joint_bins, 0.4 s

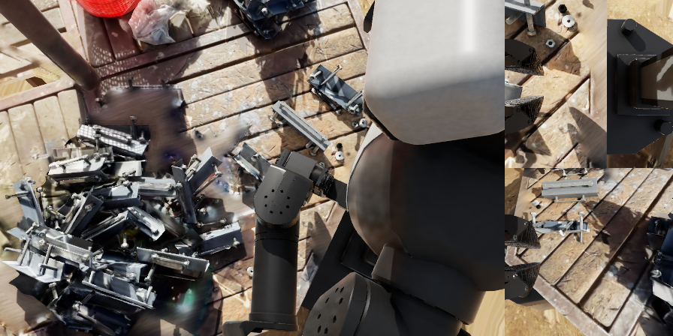R joints -28 -93 82 -105 -110 29 11, 157 -361 118, 4 50 -87, -18 -85 -50, 18. L joints -12 32 -68 -106 -66 -23 -80, 119 28 44, -16 -6 -99, 0 100 -6, 27. Camera 171 210 1165, 7 -15 -99, -90 -45 0

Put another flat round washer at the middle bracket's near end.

128 128 128 128 128 128 128 49 126 151 133 121 132 118 139 71
